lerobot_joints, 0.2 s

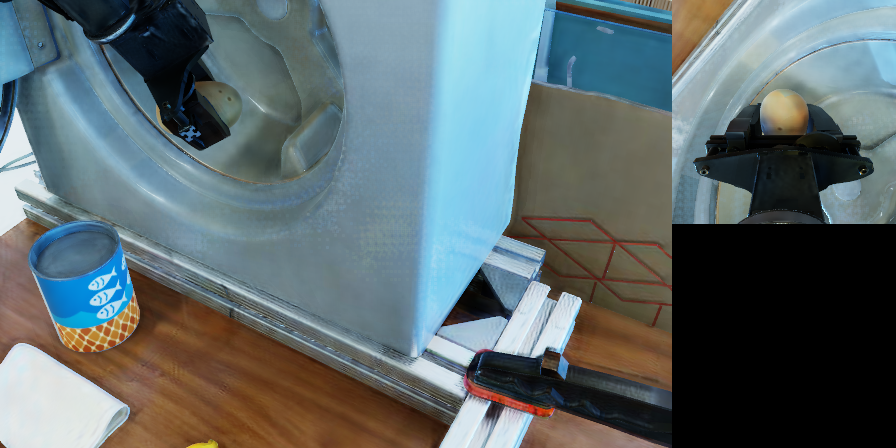R joints 29 4 24 -28 43 89, 329 112 170, 50 -11 -86, 61 75 25, 37. Camera 27 -212 421, 63 44 -64, 55 -83 -3
{"j1.pos": 29.2, "j2.pos": 4.0, "j3.pos": 24.4, "j4.pos": -27.6, "j5.pos": 43.1, "j6.pos": 88.9, "grip.pos": 75}

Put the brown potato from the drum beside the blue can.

{"j1.pos": 28.8, "j2.pos": -1.7, "j3.pos": 31.8, "j4.pos": -23.6, "j5.pos": 44.6, "j6.pos": 84.3, "grip.pos": 61}
